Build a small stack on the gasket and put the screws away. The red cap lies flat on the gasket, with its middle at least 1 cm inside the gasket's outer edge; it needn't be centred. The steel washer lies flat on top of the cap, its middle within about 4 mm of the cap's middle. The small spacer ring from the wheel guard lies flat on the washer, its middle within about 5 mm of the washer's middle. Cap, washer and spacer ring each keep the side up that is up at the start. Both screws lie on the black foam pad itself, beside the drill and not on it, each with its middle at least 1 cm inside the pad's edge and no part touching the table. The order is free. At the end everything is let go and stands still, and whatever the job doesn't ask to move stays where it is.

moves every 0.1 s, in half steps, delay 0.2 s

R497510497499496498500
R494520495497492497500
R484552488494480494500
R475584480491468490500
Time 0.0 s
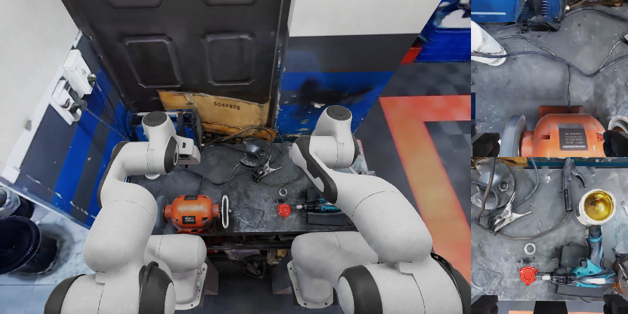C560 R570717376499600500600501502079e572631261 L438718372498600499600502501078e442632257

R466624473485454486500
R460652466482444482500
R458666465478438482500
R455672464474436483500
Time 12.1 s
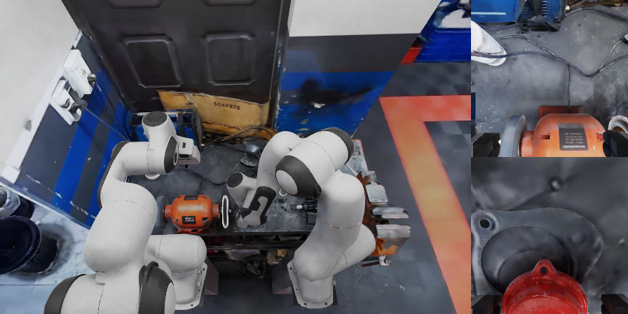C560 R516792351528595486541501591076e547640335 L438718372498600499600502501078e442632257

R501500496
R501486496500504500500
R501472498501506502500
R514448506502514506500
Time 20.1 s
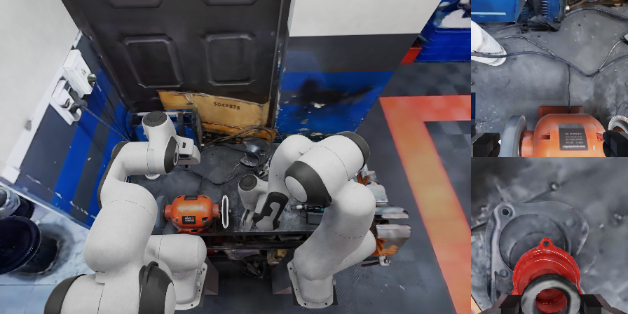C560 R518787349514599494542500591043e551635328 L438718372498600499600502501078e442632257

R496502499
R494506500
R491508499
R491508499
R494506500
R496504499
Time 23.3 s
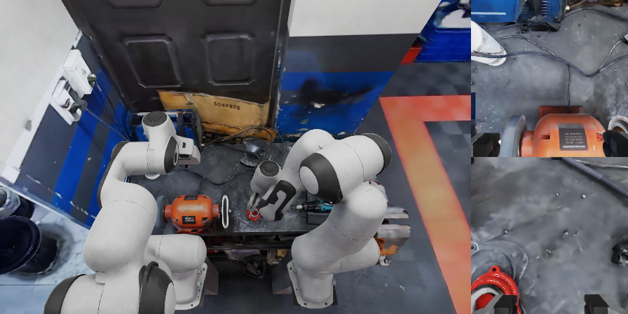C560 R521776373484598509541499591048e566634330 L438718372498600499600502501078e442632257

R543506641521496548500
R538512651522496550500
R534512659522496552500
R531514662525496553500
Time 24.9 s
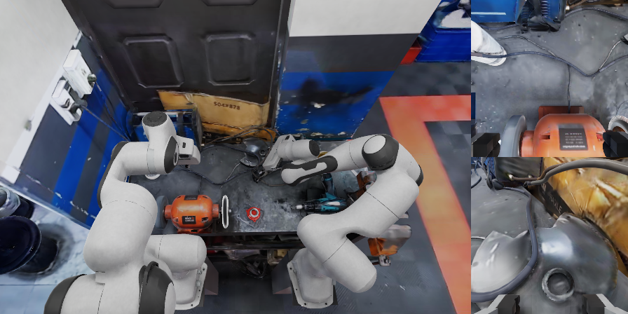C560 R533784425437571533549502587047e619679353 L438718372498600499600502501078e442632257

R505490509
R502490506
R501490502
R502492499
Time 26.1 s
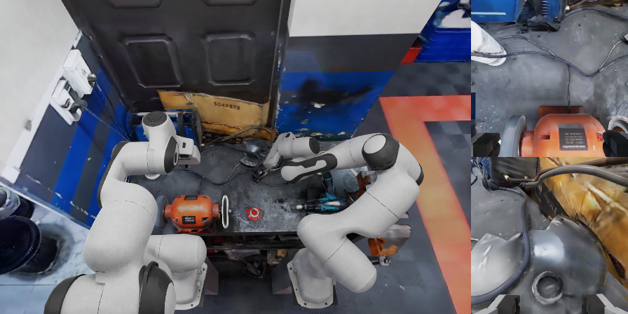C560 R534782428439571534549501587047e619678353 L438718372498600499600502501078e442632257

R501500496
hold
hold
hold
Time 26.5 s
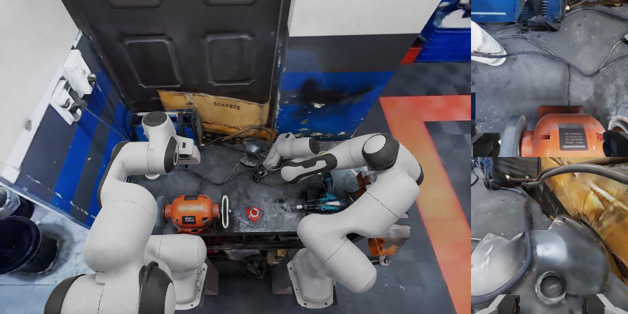C560 R533783427438571534549502587047e619678353 L438718372498600499600502501078e442632257

hold
R499502502
R495504504
R490508507
R486512510
R481516512
R476520516
R472524519
R474526523
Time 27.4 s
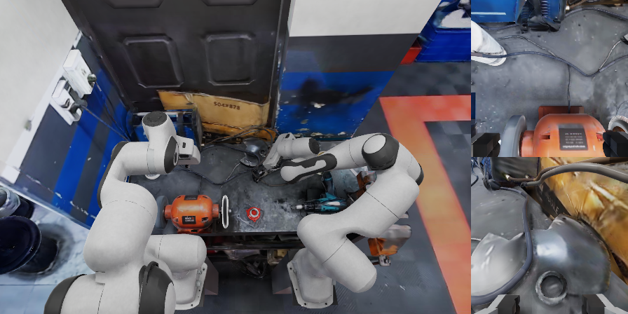C560 R533783427439572533549502587047e618678354 L438718372498600499600502501078e442632257

R475526527
R477524528
R481522527
R483520526
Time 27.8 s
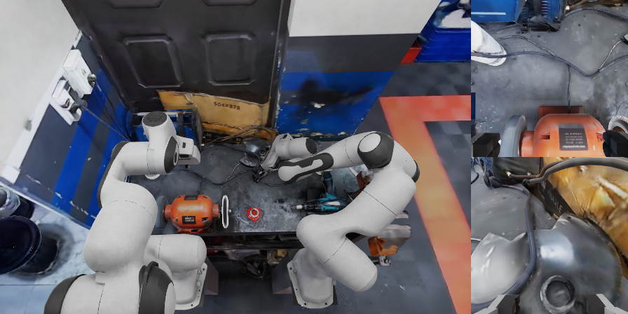C560 R530785427439572532549502587047e616678356 L438718372498600499600502501078e442632257

R486518523
R487518521
R487518521
R487518519
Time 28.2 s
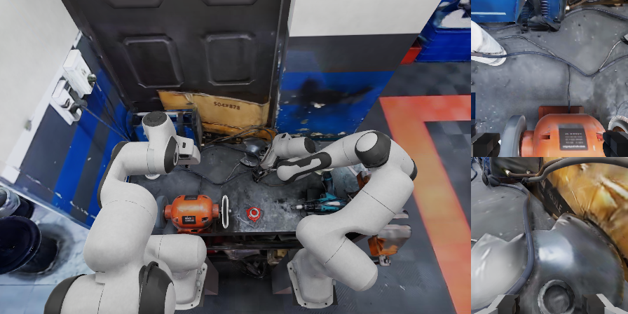C560 R530785428439573532548502587047e614679357 L438718372498600499600502501078e442632257

R486516517
R487514512501502504495
R492508509499502502495
R497502505
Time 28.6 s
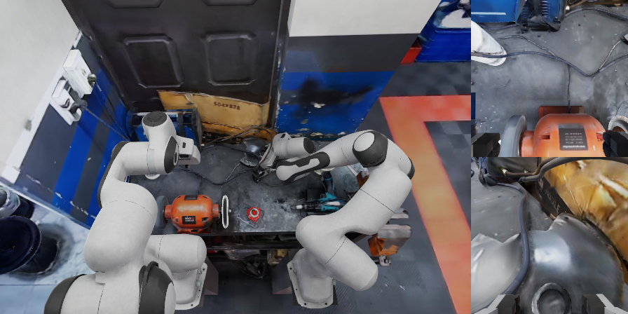C560 R529787430439572534549501587046e613680358 L438718372498600499600502501078e442632257

R502498501500502500506
R503496497
R503496497
R503496497
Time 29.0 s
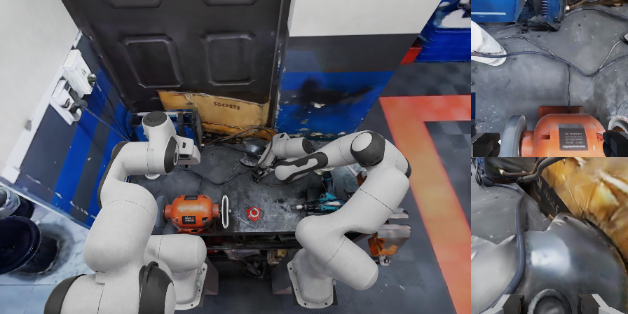C560 R528788431439571534550501587040e613682359 L438718372498600499600502501078e442632257

R503496497
R503496497
R503496497
R501496498
R501496496
R501496496499498498495
R501496496499498498495
R501496496499498498491
R501496496499498498491
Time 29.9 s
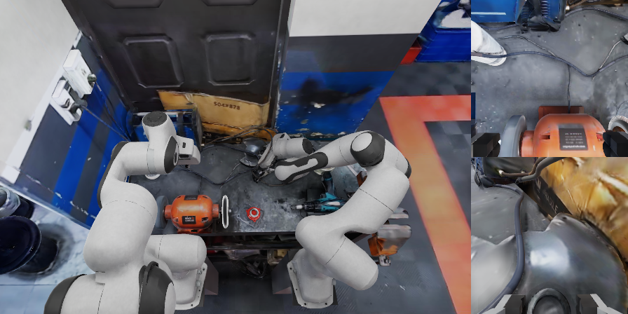C560 R528788431439571534550501587032e613682359 L438718372498600499600502501078e442632257

R501496496499498498495
R501498496498498499491
R501498496498498501495
R501500496498500501495
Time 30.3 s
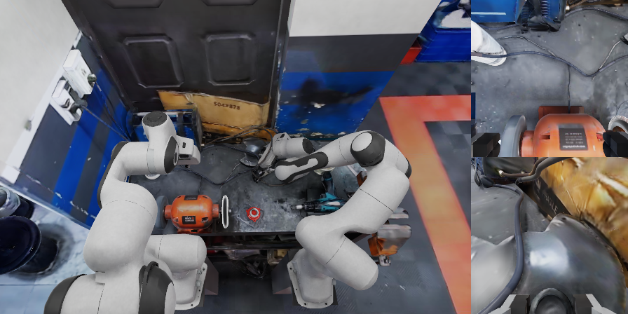C560 R528787431439571534550501587031e613682359 L438718372498600499600502501078e442632257

R505492496502498499495
R511486495504494499506
R526466490511486496500
R541448483517476493500
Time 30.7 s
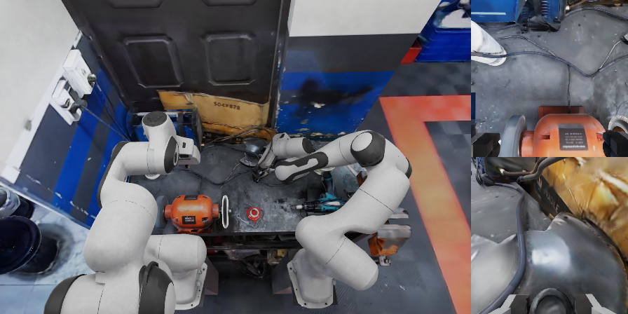C560 R528787430439572534549501587031e614681358 L438718372498600499600502501078e442632257

R550438458519468492500
R553434435517462493500
R537448390511462495500
R519462358504462499500
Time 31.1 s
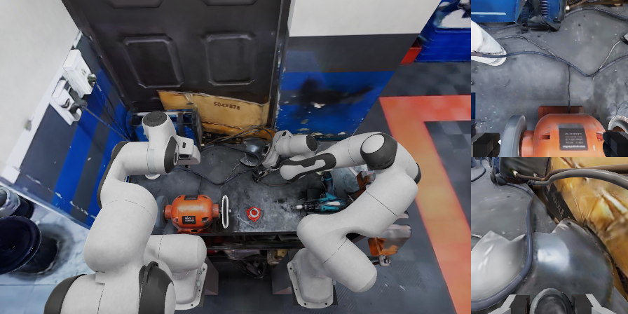C560 R533780426439573530537494593031e621678351 L438718372498600499600502501078e442632257

R497478334500462500500
R482486326496462501500
R472488329496462501500
R470488334496462501500
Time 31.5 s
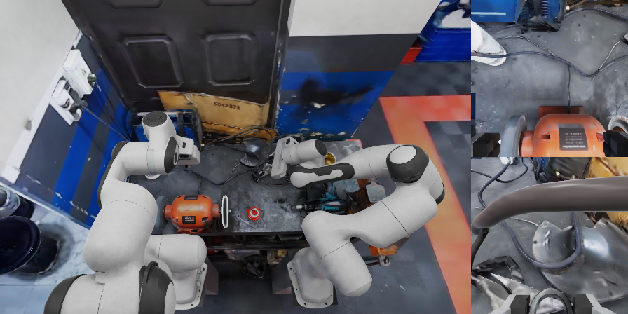C560 R535777404435575517520496598031e632675338 L438718372498600499600502501078e442632257

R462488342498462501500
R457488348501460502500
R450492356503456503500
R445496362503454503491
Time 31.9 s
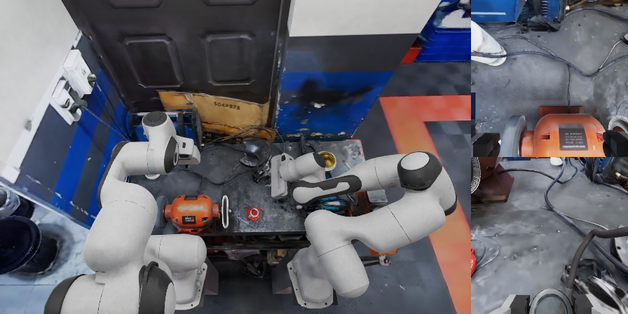C560 R528777378434575499501502600021e635673332 L438718372498600499600502501078e442632257

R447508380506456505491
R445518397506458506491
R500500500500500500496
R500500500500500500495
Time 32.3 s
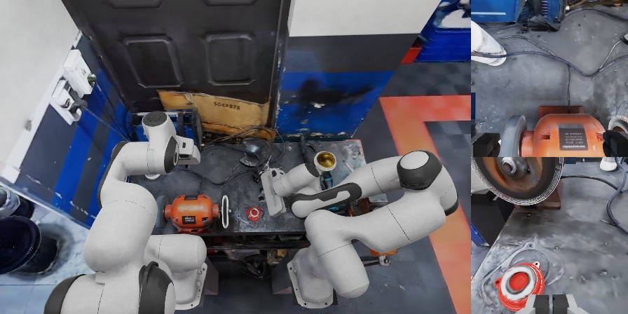C560 R520778356435574483480504598011e634671333 L438718372498600499600502501078e442632257

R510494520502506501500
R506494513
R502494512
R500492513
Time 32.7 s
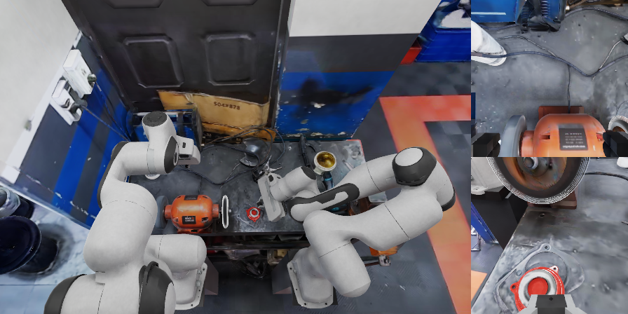C560 R520779355436575482479506598000e632671335 L438718372498600499600502501078e442632257

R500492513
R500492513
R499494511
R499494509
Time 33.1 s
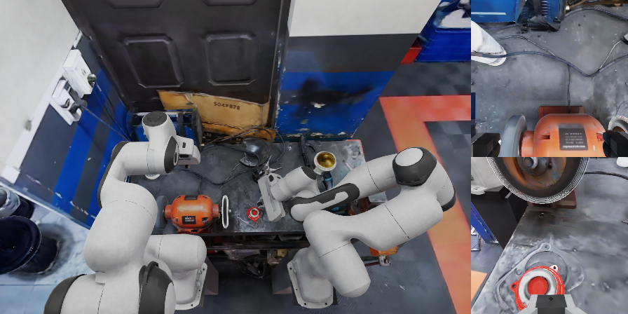C560 R520778355436575482480506598000e632671335 L438718372498600499600502501078e442632257

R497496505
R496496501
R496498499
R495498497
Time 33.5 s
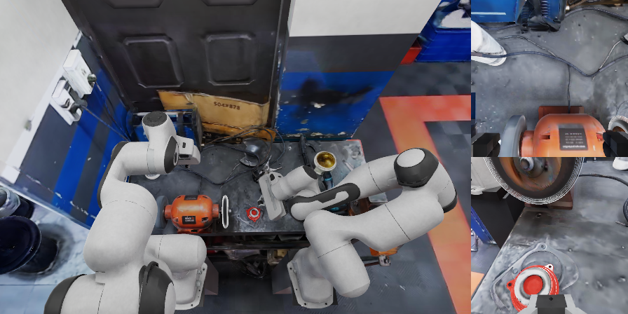C560 R521778356435574483480504598000e632671334 L438718372498600499600502501078e442632257

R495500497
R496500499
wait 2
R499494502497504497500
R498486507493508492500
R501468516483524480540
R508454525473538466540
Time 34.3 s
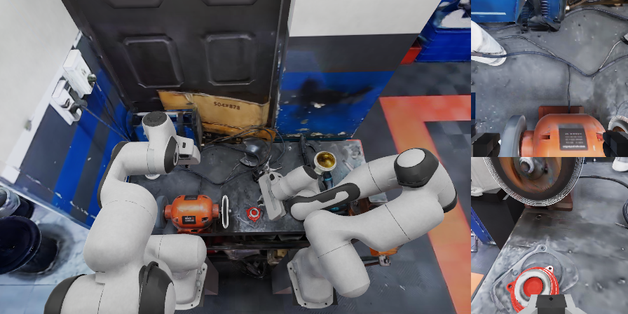C560 R520777356435574483481505598000e632669333 L438718372498600499600502501078e442632257

R521458533461558447540
R535470538454574431520
R543498539451586423508
R546522540451592417500e331356502
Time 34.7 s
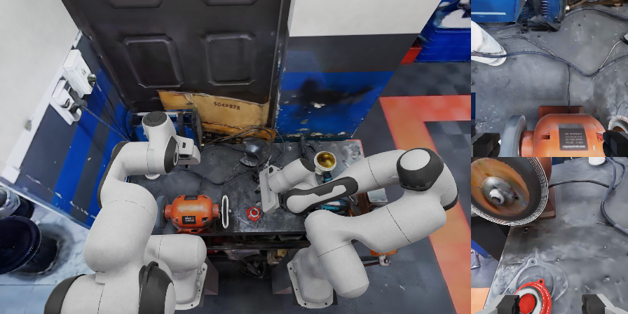C560 R518769362440578484507525596053e626661332 L438718372498600499600502501078e442632257

R545548545458596417500e306378524
R537562553463598419500
R528570563472598423500
R524572570479598425500
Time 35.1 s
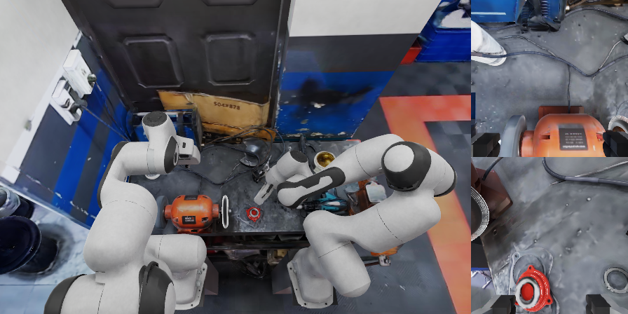C560 R523774365462591483560539570053e608646334 L438718372498600499600502501078e442632257

R515566571488592433500
R509556569494584439500
R502546560500570452500
R499540552500558460500
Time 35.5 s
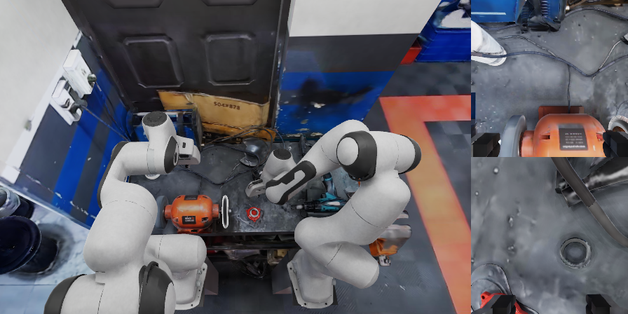C560 R527786371485597482594519528053e584642342 L438718372498600499600502501078e442632257

R499528544504542472500
R497520539504528478500
R493514531504516486500
R491508526503508491500
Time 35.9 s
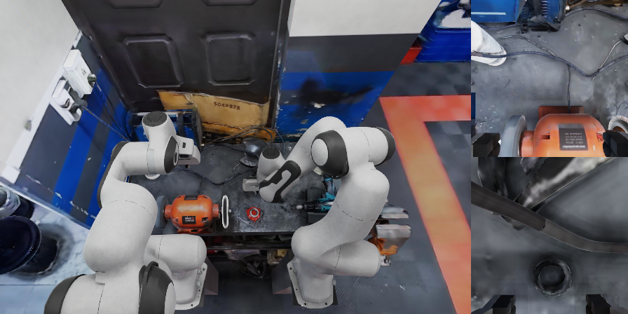C560 R528791375497598483600504503053e573643345 L438718372498600499600502501078e442632257

R489506524503504495500
R488504522
R488504522
R490502522
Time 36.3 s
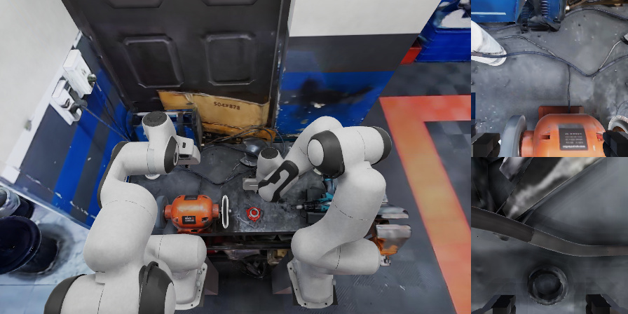C560 R528792375498598483600502500053e571644346 L438718372498600499600502501078e442632257

R489502520
R491502513
R496502507
R499502502
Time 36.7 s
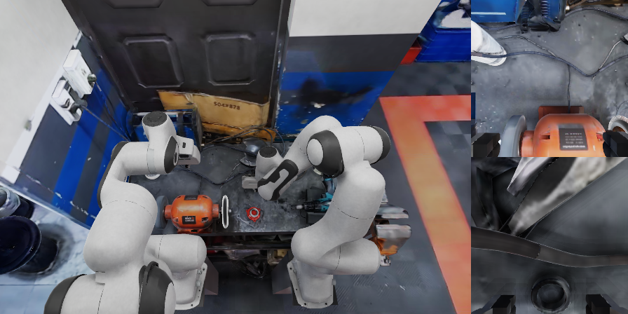C560 R527792378499599484600501499053e571644347 L438718372498600499600502501078e442632257

hold
hold
hold
hold
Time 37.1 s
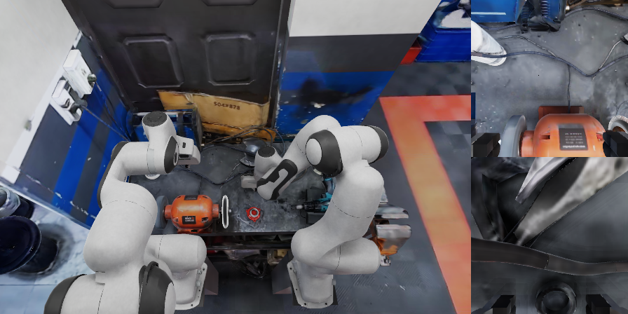C560 R526792379500599484600500499053e570645347 L438718372498600499600502501078e442632257

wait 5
R503500497
R504504499
R506506498
R506506498
R503506497
R501506496
R499506496501500502495
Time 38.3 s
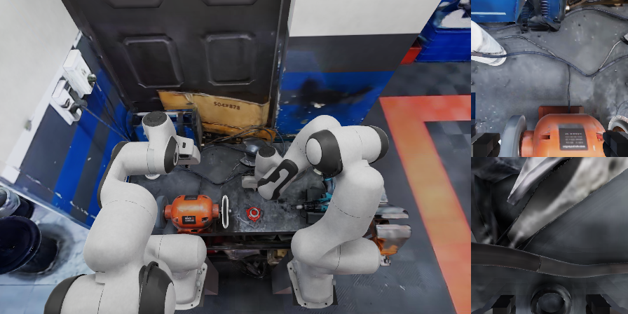C560 R527792379500599484600500499053e571645347 L438718372498600499600502501078e442632257

R499506496501500502495
R497506497501500502491
R497506497501500502496
R497504497501500502494
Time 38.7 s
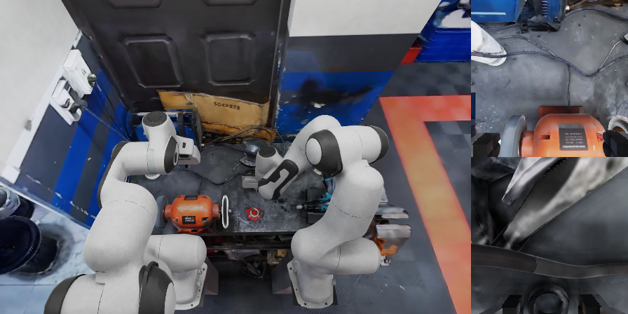C560 R528793379500599484600500500044e571645348 L438718372498600499600502501078e442632257

R498502499
hold
hold
hold
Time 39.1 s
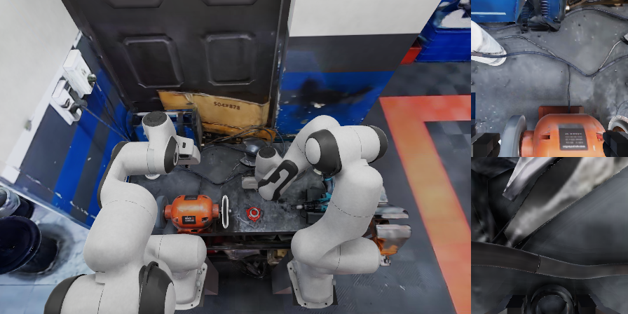C560 R527793378500599484600500500036e570645348 L438718372498600499600502501078e442632257

hold
R502498499500500500495
R502498499500500500495
R502498499500500500491
R502498499500500500491
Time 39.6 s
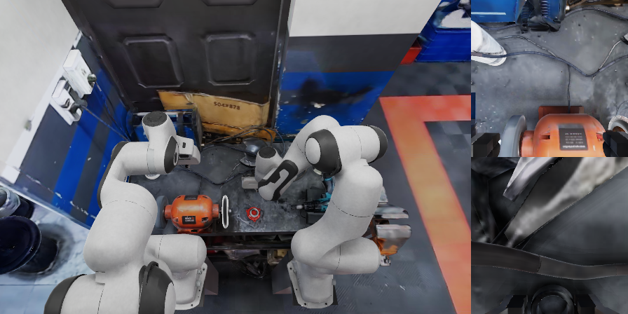C560 R527793378499599484600501499032e570645348 L438718372498600499600502501078e442632257

R502498499500500500495
R502498499500500500495
R498488494500506500495
R496478489500510500506
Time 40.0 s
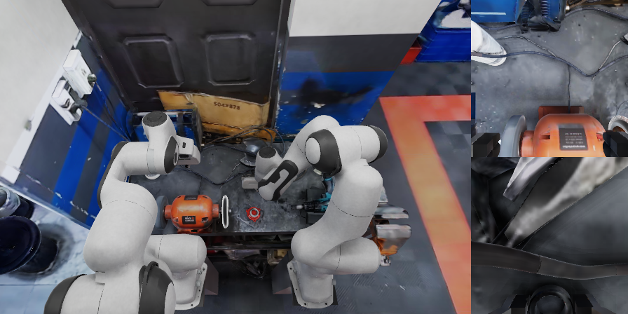C560 R527793378499599484600501499031e570645348 L438718372498600499600502501078e442632257

R488452468500522500500
R482424447502534499500
R472408415501550498500
R470402388503558495500
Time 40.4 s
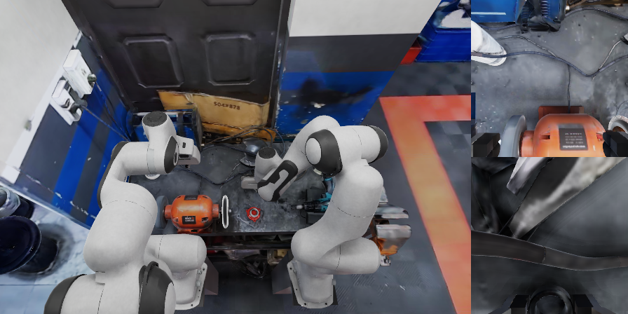C560 R524791376497599483600502491031e570643345 L438718372498600499600502501078e442632257

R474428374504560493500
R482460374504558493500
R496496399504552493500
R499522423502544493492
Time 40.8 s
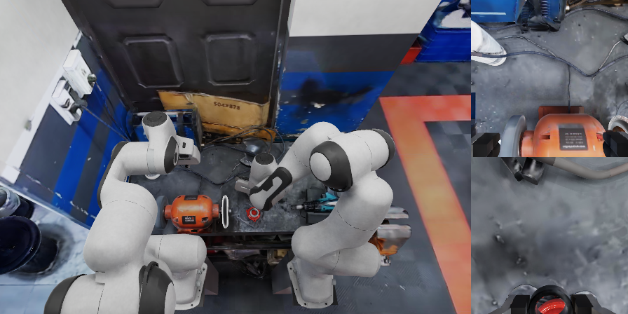C560 R516781360492598485593502463019e567636335 L438718372498600499600502501078e442632257

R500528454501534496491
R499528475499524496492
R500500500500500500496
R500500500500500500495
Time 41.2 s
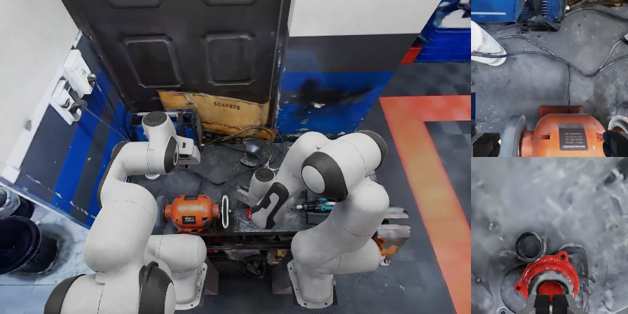C560 R516784350492599488585501447013e561634330 L438718372498600499600502501078e442632257

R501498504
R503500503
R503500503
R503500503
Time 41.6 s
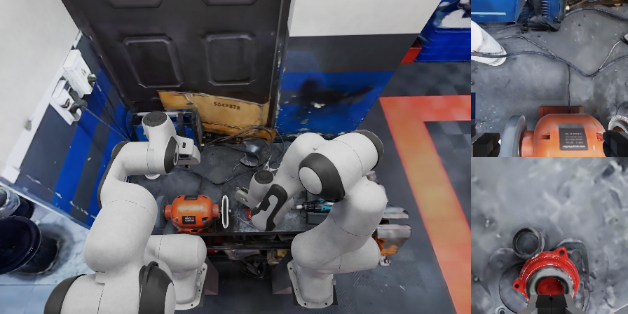C560 R516784349491599488585501447000e560634330 L438718372498600499600502501078e442632257

R503500503
R503500503
R503500503
R503500503
hold
R504502511494490500540
R503504522488482502540
R501508537478468505530
R497514551471458507509
